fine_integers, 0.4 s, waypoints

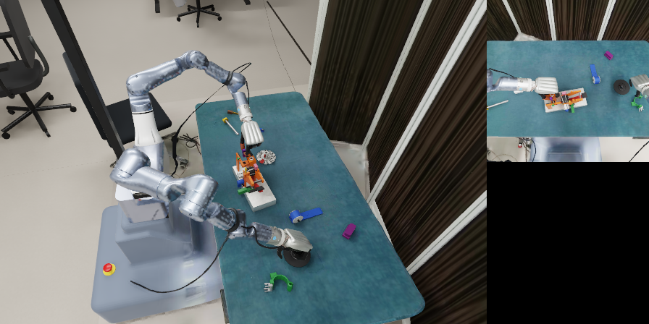R 471 -405 111, -22 15 -96, 97 12 -20, 59, tips -25 89 118, -39 137 135, -34 77 77, -48 82 64, -65 80 58. L 394 71 184, -39 -7 -92, 20 -98 -1, 13, tips -6 102 109, 12 112 144, 13 82 71, 32 78 72, 49 80 66. Camera 225 -829 1142, 12 65 -75, 98 -19 -1
47058,-40470,11060,-19174,-21401,518,5890,-2523,8854,11820,-3924,13663,13494,-3428,7750,7715,-4754,8165,6444,-6525,8034,5819,39414,7068,18397,30335,3171,-6309,1277,-605,10239,10903,1206,11179,14359,1312,8158,7150,3239,7844,7220,4928,8026,6562

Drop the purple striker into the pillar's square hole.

47053,-40469,11052,-19166,-21405,543,6292,-2511,8891,11784,-3925,13639,13492,-3420,7750,7701,-4753,8165,6444,-6525,8034,5819,39474,6843,18168,30366,2958,-6309,0,-603,10232,10919,1206,11164,14354,1312,8159,7149,3239,7844,7220,4928,8026,6561
